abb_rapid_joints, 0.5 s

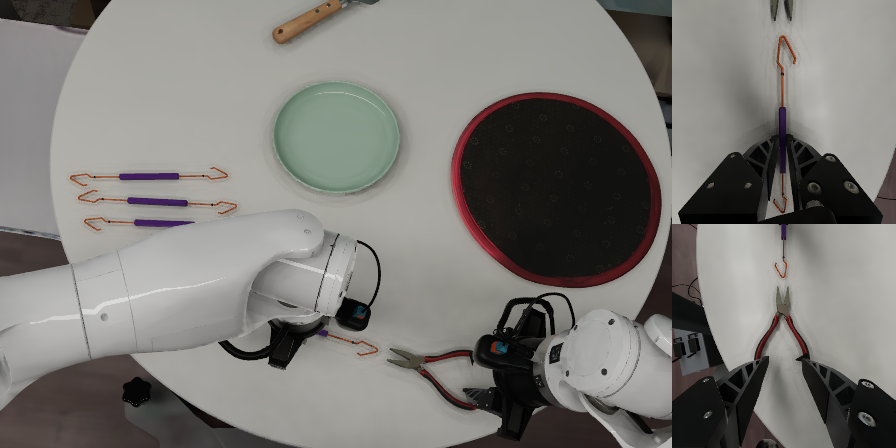R joints -105 -23 75 -121 4 41 51, 272 -214 32, 11 32 -94, 95 -32 0, 44. L joints 29 -69 2 -91 10 53 -68, 343 7 15, 0 0 -100, -95 31 0, 7. Camera 148 0 865, 36 -5 -93, -2 -100 5
T_ROB_R: MoveAbsJ [-105.1,-23.2,74.7,-120.6,4.2,41.0,50.7], vmax, fine, tool0;
T_ROB_R: g_MoveTo 44.1;
T_ROB_L: MoveAbsJ [29.0,-68.6,2.2,-90.6,10.1,52.6,-68.3], vmax, fine, tool0;
T_ROB_L: g_MoveTo 7.1;

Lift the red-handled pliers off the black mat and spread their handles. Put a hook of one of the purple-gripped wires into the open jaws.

T_ROB_R: MoveAbsJ [-105.4,-23.3,74.6,-120.6,4.1,40.9,50.5], vmax, fine, tool0;
T_ROB_R: g_MoveTo 83.5;
T_ROB_L: MoveAbsJ [29.0,-69.9,2.2,-89.9,10.1,53.2,-68.4], vmax, fine, tool0;
T_ROB_L: g_MoveTo 0.0;
